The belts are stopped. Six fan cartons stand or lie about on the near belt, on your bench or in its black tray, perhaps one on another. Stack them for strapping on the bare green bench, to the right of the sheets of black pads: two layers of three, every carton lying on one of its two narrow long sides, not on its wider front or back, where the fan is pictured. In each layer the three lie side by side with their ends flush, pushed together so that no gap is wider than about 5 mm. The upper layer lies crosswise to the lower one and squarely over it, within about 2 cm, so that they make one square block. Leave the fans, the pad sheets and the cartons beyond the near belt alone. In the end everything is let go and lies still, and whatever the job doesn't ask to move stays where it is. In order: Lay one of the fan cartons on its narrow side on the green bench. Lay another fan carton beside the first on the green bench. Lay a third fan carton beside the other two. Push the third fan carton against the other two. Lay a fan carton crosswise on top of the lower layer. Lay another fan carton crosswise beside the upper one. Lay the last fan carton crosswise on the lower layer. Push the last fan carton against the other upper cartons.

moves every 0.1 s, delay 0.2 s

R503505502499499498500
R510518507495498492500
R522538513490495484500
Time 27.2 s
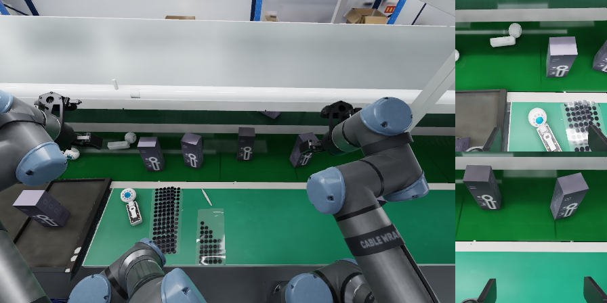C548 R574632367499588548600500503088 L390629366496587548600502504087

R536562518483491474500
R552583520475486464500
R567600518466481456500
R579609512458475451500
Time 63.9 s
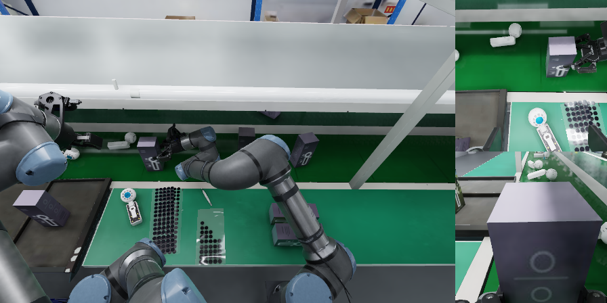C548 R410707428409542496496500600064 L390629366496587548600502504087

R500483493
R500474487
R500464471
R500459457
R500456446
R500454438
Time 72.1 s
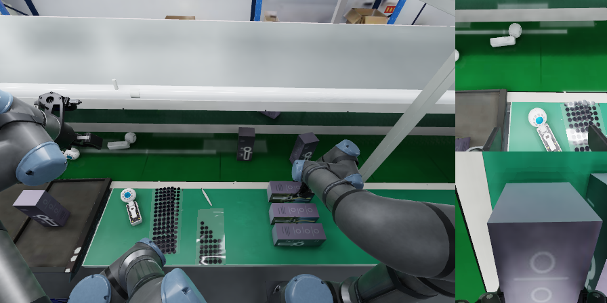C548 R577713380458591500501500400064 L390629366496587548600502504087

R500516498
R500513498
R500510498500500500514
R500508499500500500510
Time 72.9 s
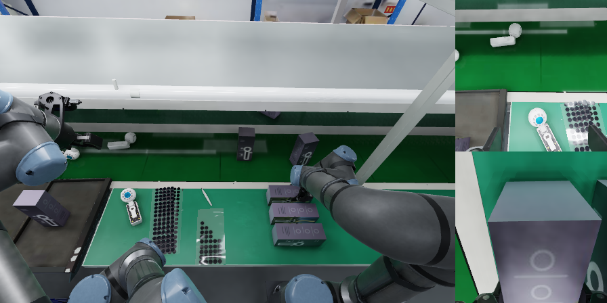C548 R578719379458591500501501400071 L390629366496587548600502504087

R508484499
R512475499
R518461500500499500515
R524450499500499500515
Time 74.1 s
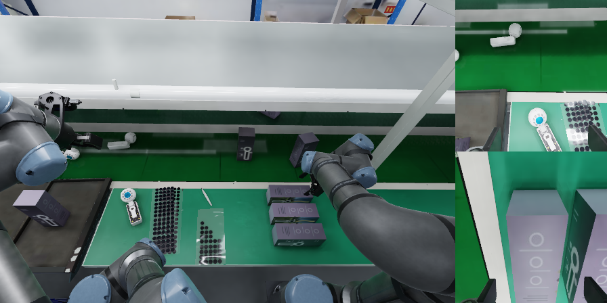C548 R585703379458591500501500400088 L390629366496587548600502504087

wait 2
R500501501500498500500
R499502502500494499500
R498503504501488498500
R497506507501481496500
R495508509502473495500
R494509512502466494500
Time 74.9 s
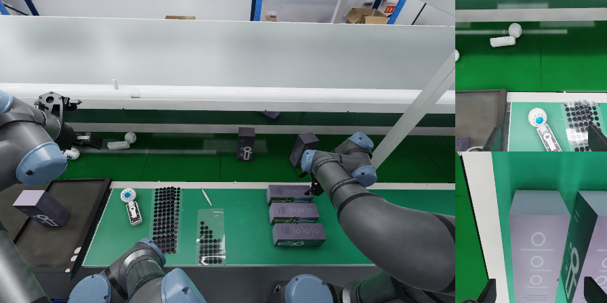C548 R585703379459591499505501400088 L390629366496587548600502504087

R492510514503459494500
R491510516502453494500
R490511517502449495500
R489510518501445495500
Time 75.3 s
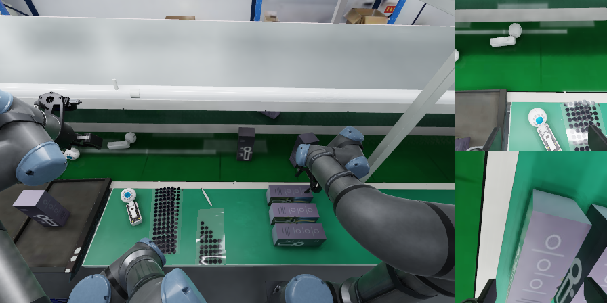C548 R584705382464593491531502405088 L390629366496587548600502504087

R488510519500443496500
R487509519499442498500
R487508519498442499500
R487507519497444500500
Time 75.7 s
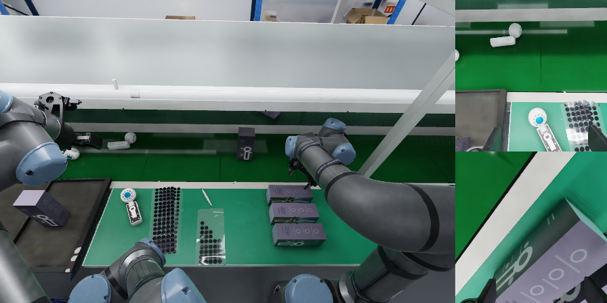C548 R581707386476595479569501427088 L390629366496587548600502504087

R487506518496448500500
R488505516496453501500
R489504514495459501500
R491504512496467501500
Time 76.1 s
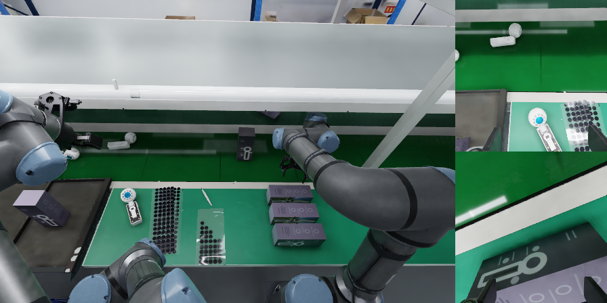C548 R578708391489594468594500466088 L390629366496587548600502504087

R493503509496476501500
R496503506498484501500
R497502503498491500500
R498502501499495500500
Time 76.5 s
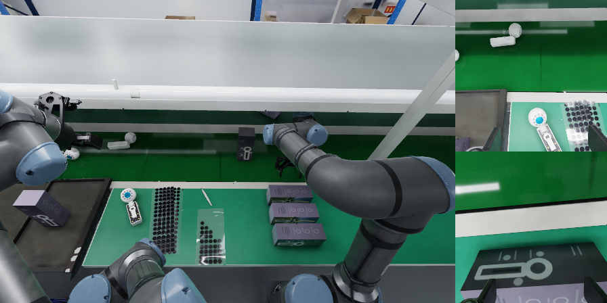C548 R576709393498593464600500495088 L390629366496587548600502504087

hold
hold
hold
hold
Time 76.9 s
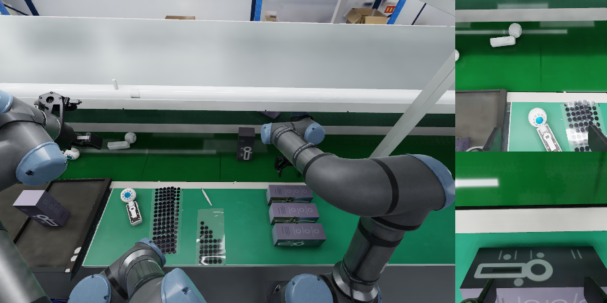C548 R576709394500593463600500500088 L390629366496587548600502504087

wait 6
R501505499
R501510498
R501516497
R500519497
R500521497
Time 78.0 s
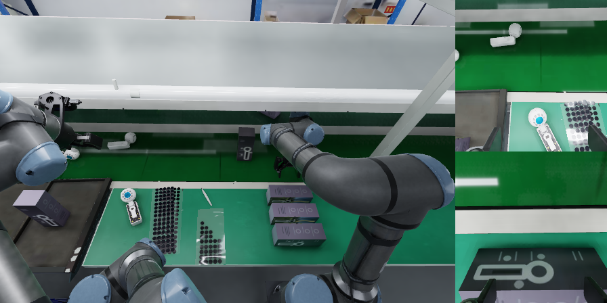C548 R575710394501593462600500501088 L390629366496587548600502504087

R500522496
R500522496
R500522496
R500522496
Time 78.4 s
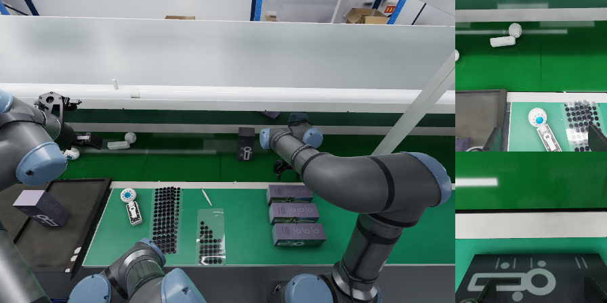C548 R576715393501593462600500501088 L390629366496587548600502504087

R500522496
R500523496
R500523496
R500523496
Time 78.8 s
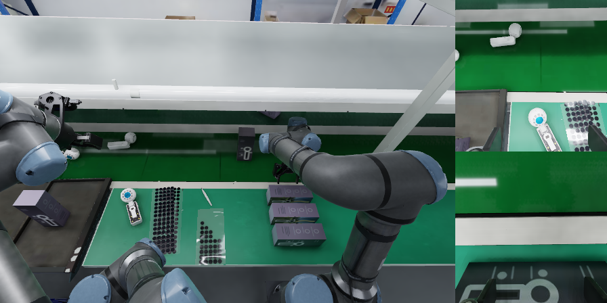C548 R576720392501593462600500501088 L390629366496587548600502504087

R500522495
R500519492
R500516488
R500511484
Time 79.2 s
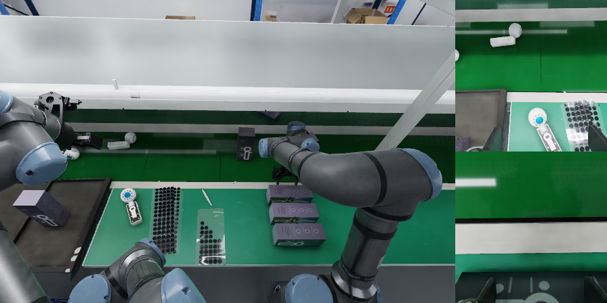C548 R576726391501593462600500501088 L390629366496587548600502504087

R499507481
R499503479
R499500479
R499499478
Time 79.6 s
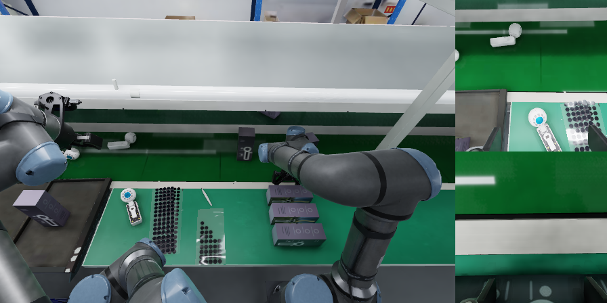C548 R576729388501593462600500501088 L390629366496587548600502504087

R500499478
R500499477
R500499477
R500498477
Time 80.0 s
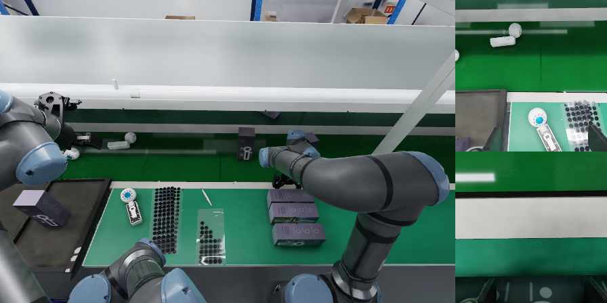C548 R576730382501593462600500501088 L390629366496587548600502504087

R499498477
R499498480
R499499483
R500499487
